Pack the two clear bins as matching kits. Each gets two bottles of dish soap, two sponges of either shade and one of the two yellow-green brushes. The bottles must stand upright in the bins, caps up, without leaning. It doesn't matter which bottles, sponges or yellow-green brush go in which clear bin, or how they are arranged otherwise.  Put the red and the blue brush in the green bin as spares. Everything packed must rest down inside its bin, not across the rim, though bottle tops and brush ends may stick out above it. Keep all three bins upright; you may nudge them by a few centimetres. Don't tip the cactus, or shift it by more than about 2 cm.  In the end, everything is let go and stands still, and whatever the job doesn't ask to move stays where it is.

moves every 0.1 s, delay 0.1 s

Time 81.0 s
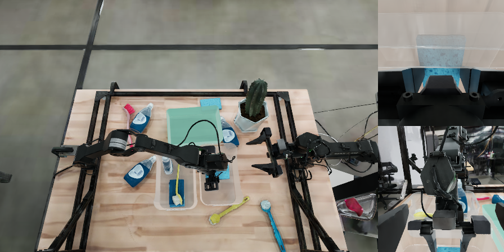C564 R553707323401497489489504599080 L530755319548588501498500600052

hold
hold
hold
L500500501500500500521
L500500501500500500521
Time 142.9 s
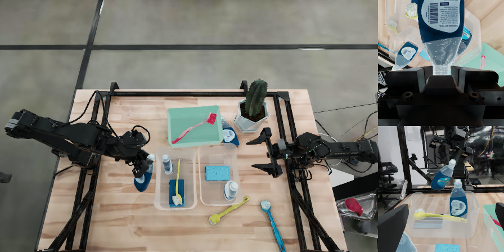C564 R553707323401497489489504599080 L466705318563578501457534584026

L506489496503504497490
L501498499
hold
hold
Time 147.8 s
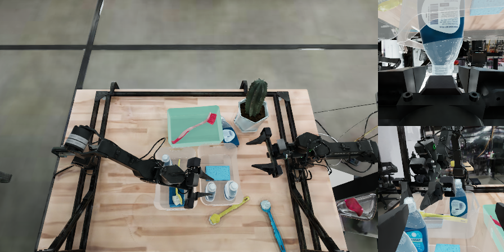C564 R553707323401497489489504599080 L521725297593534486515499599049

L499498501
L495491501500501501500
L490482503
L483473505501500502500
L476466506
L469461508501500502500
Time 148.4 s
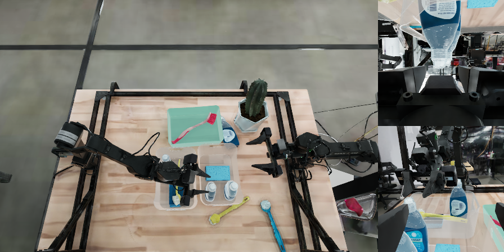C564 R553707323401497489489504599080 L517716298593535486515499599049

L463461511501500503500
L456460513501500503500
L450463514501500504500
L445467517501500504500
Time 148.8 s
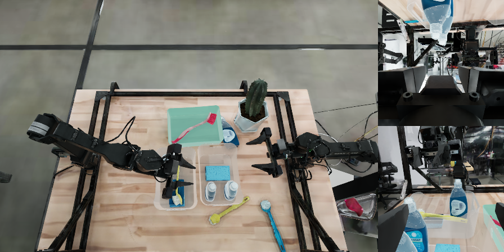C564 R553707323401497489489504599080 L504702302591538487515498599049

L442473518501500503500
L440479518501500503500
L441485518501500503500
L444490517500500503500
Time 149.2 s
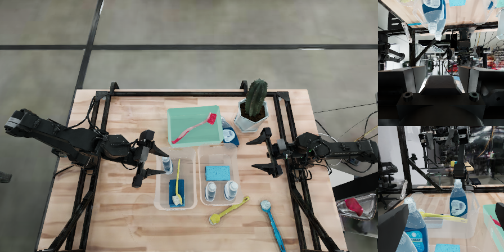C564 R553707323401497489489504599080 L478690310589543488515497599049

L449495515500500503500
L455499513
L463501511501500502500
L473502508
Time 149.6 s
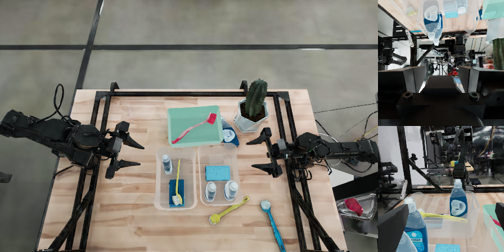C564 R553707323401497489489504599080 L460687315588546488515497599049

L484502504
L493501501
hold
hold
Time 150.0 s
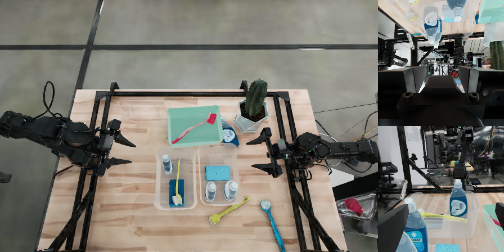C564 R553707323401497489489504599080 L453688317587547488515497599049

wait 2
R499505492505496495500
R498510484510492490500
R498512480512490488500
R499513480512490488500
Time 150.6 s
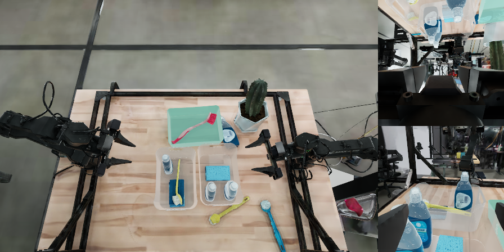C564 R552710319402507482482497598080 L453688317588547488515497599049

R500513480512489489500
R501513480512488489500
R501513480512488490500
R502513480512488490500
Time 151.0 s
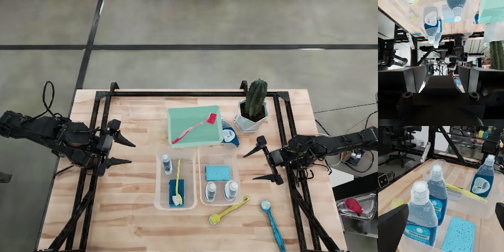C564 R552715311408526470466486593080 L453688317588547488515497599049

R503512481512488490500
R505513481511487491500
R506513481511486491500
R506513481511486491500
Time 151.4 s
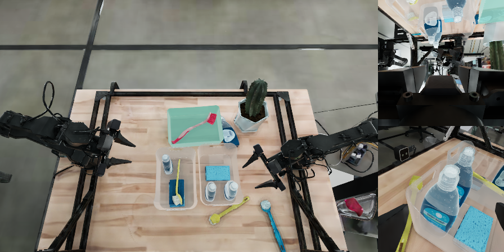C564 R554720303419543461448477582080 L453688317588547488515497599049

R507512481511486491500
R508513482511486492500
R509513482511486492500
R509514483511485492500
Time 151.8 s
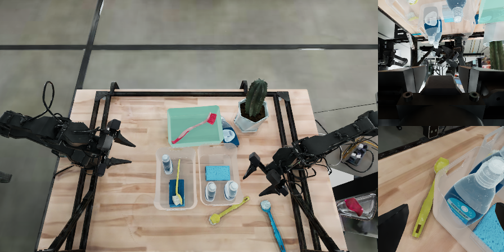C564 R556726297432558455432474568080 L453688317588547488515497599049

R510512483510485492500
R511513484510485492500
R511514484510485492461
R512513484509484493461
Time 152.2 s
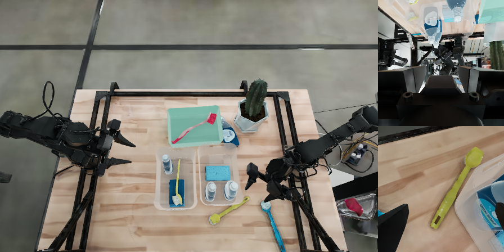C564 R561732289452573452415475546074 L453688317588547488515497599049

R513513485509483493473
R513514485509484493492
R513514486509484493500
R515515486509483492500
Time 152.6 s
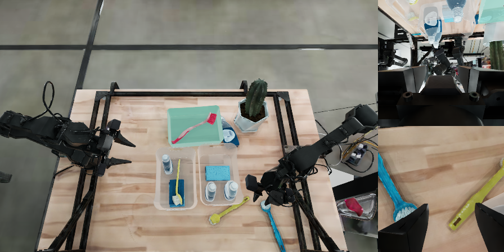C564 R566737284468582452406478525041 L453688317588547488515497599049

R514514488508485493500
R512513489506487494500
R510511491505490495500
R508508493504492496500
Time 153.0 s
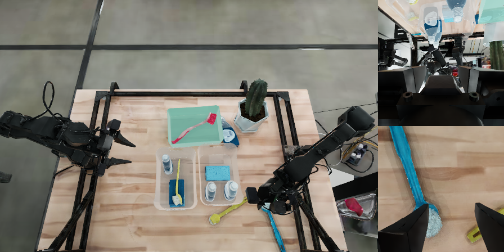C564 R571743279486589457401486503041 L453688317588547488515497599049

R506507495503493498500
R505506497502495498500
R504505497502496498500
R503504497501497498500
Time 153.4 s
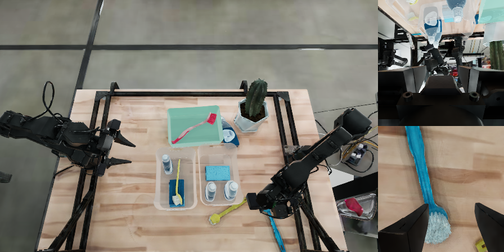C564 R574746277495592460401491492041 L453688317588547488515497599049

R503504498501497499500
R503503498501496499500
R503503497501496498500
R502503498501497499500
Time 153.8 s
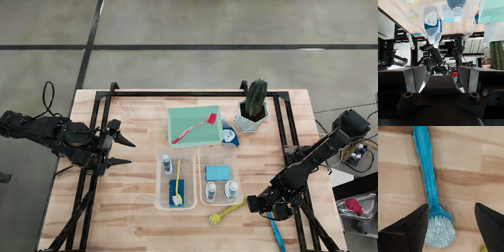C564 R576747276499592461401493488041 L453688317588547488515497599049

R502502499
hold
hold
hold
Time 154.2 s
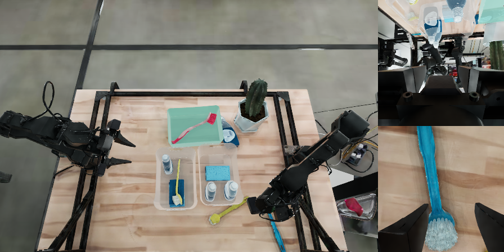C564 R576748275500592462401494485041 L453688317588547488515497599049

hold
R505509497502496498500
R509514494504492496500
R510515494504491496500
R506509496502494497500
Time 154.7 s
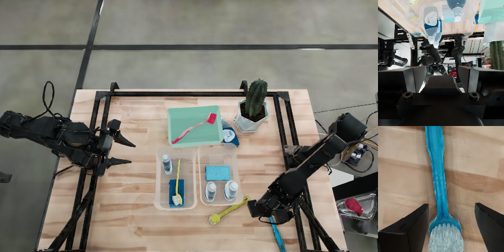C564 R578751274504593465402497481041 L453688317588547488515497599049

R504508497501497498500
R503508498
R503509499501499500500
R502508499501499499500
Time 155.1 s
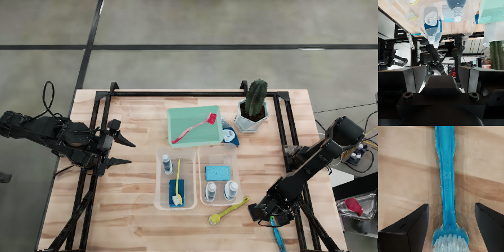C564 R580755273509594467403500474041 L453688317588547488515497599049

R501505499
R502505499
R501505499
R501505499
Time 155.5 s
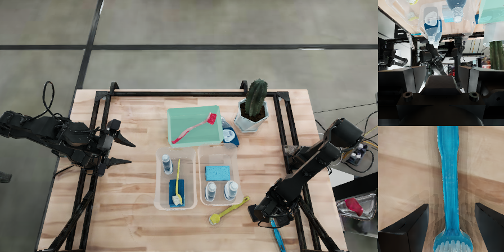C564 R581757273510594468404501474041 L453688317588547488515497599049

R501504500
R501503500500499500460
R500502500500500500460
R500501500500500500472
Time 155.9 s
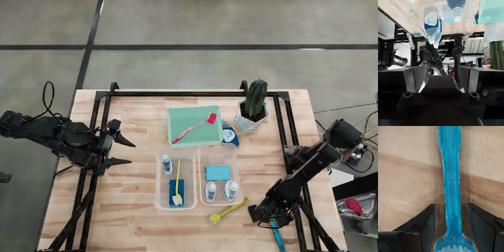C564 R581759272510594468404501474020 L453688317588547488515497599049

R500500500500500500488
R500500501500500500488
R500500500500500500488
R498485506
R495468512
R493455518501501500490
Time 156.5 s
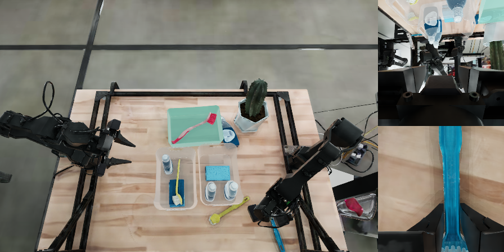C564 R580755274510594467403501474013 L453688317588547488515497599049

R495451521500502500490
R491450521500508500490
R487453522501513500490
R482462519502517500490
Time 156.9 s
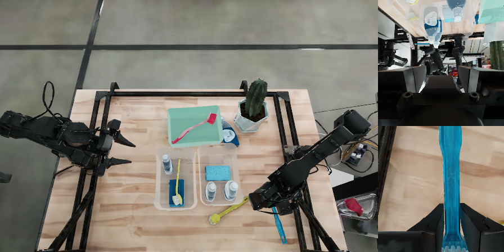C564 R577736282508594468402502480013 L453688317588547488515497599049

R479470516502519500490
R477476513502520501490
R476480513501520501490
R477482513501520500490
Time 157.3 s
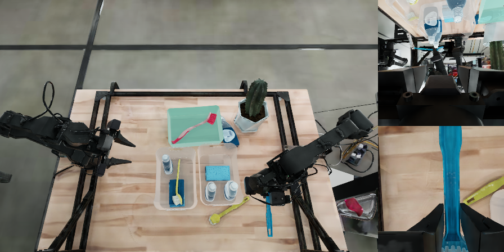C564 R569725288500595469400502506013 L453688317588547488515497599049

R478482513501520500490
R479482515501520500490
R478483516501520500490
R479482517501520500490
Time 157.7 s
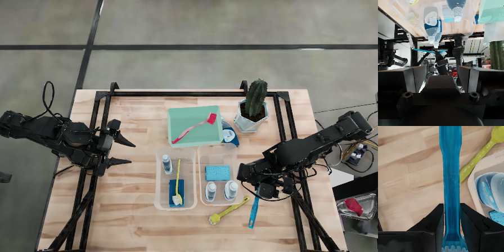C564 R561719293493596472405502530013 L453688317588547488515497599049

R481483517501520500490
R481484518500520501490
R481485519500520501490
R480487520500519501490
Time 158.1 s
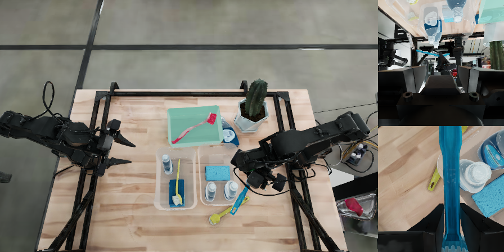C564 R552712301484596477419501558013 L453688317588547488515497599049

R480489521500519500490
R478493522500520500490
R477496523500520500490
R475502525500520501490
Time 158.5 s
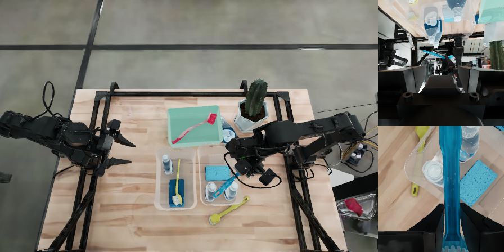C564 R544709309479596482437501578013 L453688317588547488515497599049

R473506525500519501490
R481505516500512501490
R483507516500511501490
R479510521500513501490
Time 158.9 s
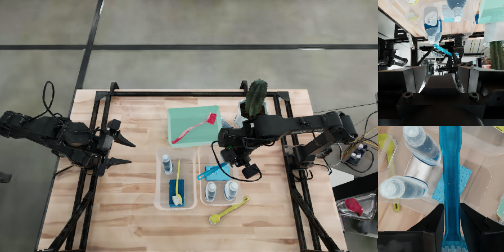C564 R535711317475596487456500590013 L453688317588547488515497599049

R481511521500513500490
R482511522500513501490
R480512525500514501490
R482512524500513501490
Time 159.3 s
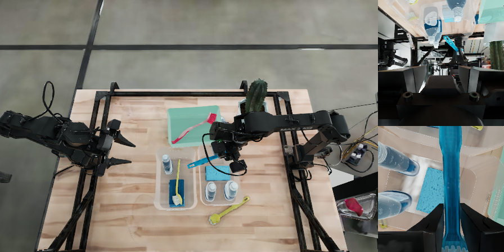C564 R527716326472596492472500596013 L453688317588547488515497599049

R484511524500513501490
R484513527500514501490
R485512526500513501490
R486512526500513501490
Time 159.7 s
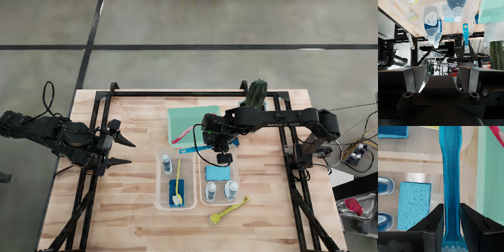C564 R522721335471596497489500599013 L453688317588547488515497599049

R486513528500514501490
R488513527500513501490
R490513528500513501490
R490514530500513501490
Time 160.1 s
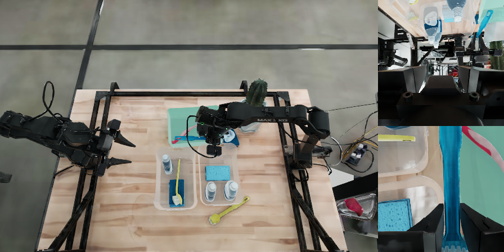C564 R516727346470595503509500600013 L453688317588547488515497599049

R490513529500512502490
R492514529500513502490
R493517530500513502490
R494517529500513501490
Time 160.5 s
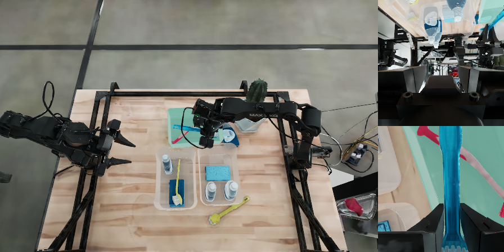C564 R513733358469595508526500597013 L453688317588547488515497599049

R496521527500512501490
R496522523500510501490
R498522520500509501490
R498517516500506501490
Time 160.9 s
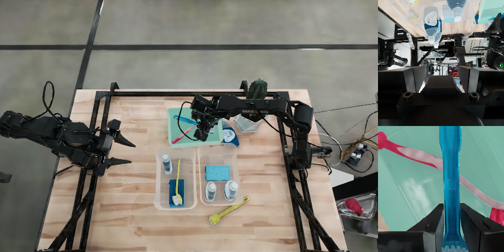C564 R511742368470595513541501591013 L453688317588547488515497599049

R499514509500503500490
R500513505500502500490
R500512502
R500510502
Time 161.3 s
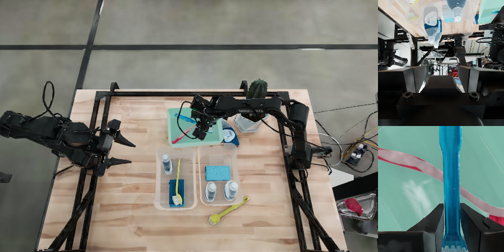C564 R511748371471595514545501589013 L453688317588547488515497599049

R500508502
R500506502
R500505501500501500490
R500504502
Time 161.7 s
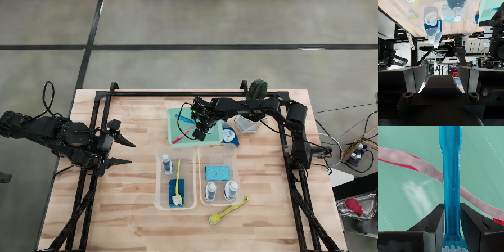C564 R511751372471594514546501589013 L453688317588547488515497599049

R500505502
R500505501
R500504501
hold
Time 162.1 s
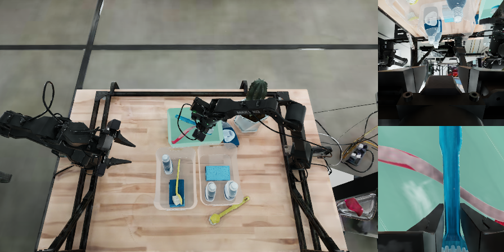C564 R512753372471595514546501589013 L453688317588547488515497599049

hold
hold
hold
R500499500500500500524
R500500500500501501524
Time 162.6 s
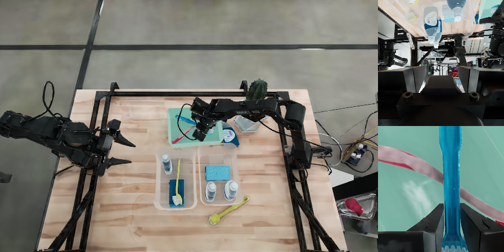C564 R512754372471595514546501589014 L453688317588547488515497599049

R499500500501500501519
hold
hold
hold
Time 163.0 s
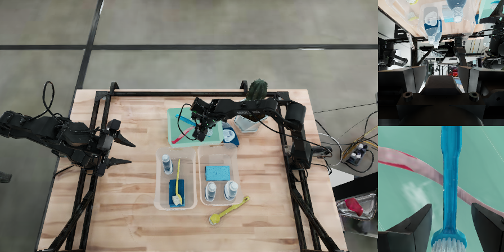C564 R511754372470594515547501588035 L453688317588547488515497599049

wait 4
R498483498500499499500
R495466495501498499500
R488455484503492500500
R484457473505487499500
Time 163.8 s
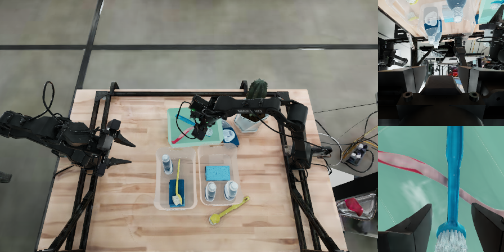C564 R510745371471594515544499590035 L453688317588547488515497599049

R480462464507483499500
R480468461507482499500
R484476463506483499500
R487482467506485499500
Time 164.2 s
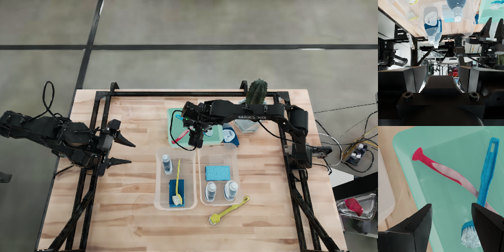C564 R502731357468593516523491597035 L453688317588547488515497599049

R490486473505488500500
R491487471505488500500
R491487469505487499500
R492488471505488499500
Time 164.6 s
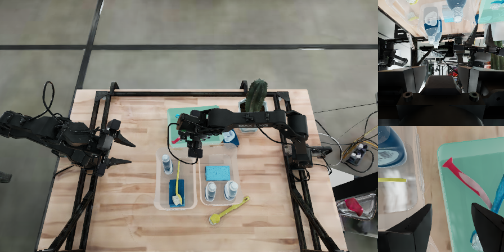C564 R498725345466592517505484599035 L453688317588547488515497599049

R494488470505488500500
R495487468505487500500
R495488469505488500500
R496488469505488500500
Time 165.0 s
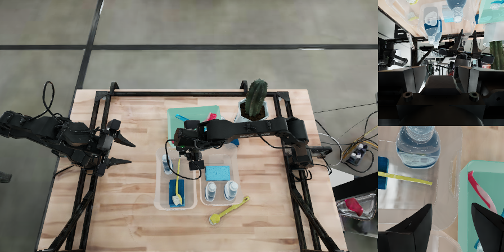C564 R496721334463591517490478597035 L453688317588547488515497599049

R497488468506487500500
R498490469505488499500
R501492468505488499500
R502492466506487499500
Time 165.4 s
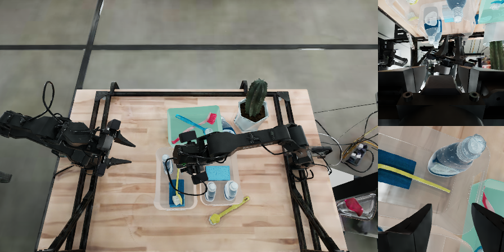C564 R494716320461590517471470591035 L453688317588547488515497599049

R502494470505488499500
R505497470505488497500
R507499467506487496500
R507500471505488497500
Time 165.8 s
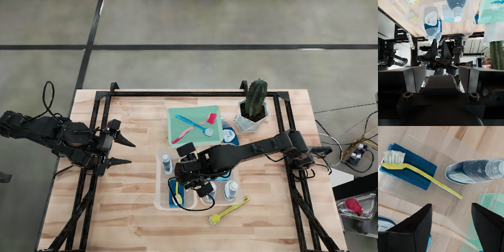C564 R496714307460590517455465582035 L453688317588547488515497599049

R508503472505488497500
R510506471507488495500
R510506474506490495500
R511509476506489495535
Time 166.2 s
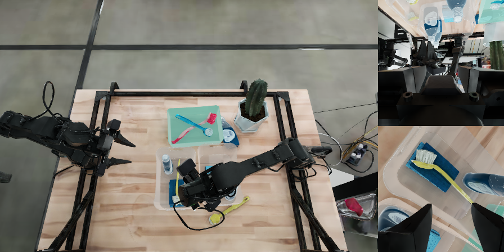C564 R500716295463591517440462570035 L453688317588547488515497599049

R514513476507488494535
R512512479506490494523
R513514482506491493505
R515518482507491492500
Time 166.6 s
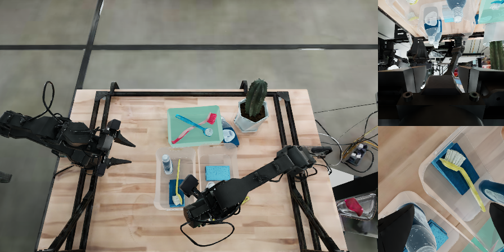C564 R505720287467592520428462558069 L453688317588547488515497599049

R514515484506492493500
R515517486506492492500
R517521485507491491500
R514519487506492493500
